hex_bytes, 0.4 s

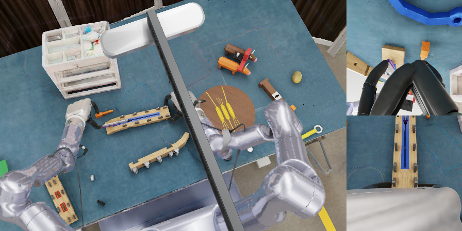R -17 1248 482, -67 72 -19, -28 -1 96, 44, tips -15 94 119, -32 125 144, -31 74 86, -43 74 67, -58 71 57. L -261 1218 444, 67 74 3, -25 20 95, 53, tips 23 89 126, 45 129 145, 34 77 77, 47 83 63, 62 81 51. Camera 1262, 0 94 35, 100 0 0

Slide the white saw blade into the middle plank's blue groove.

8037FE8038088007F9FFF8008008008008008008008008008008008008008008007418068C57FA8067FE5F3800800800800800800800800800800800800800800800
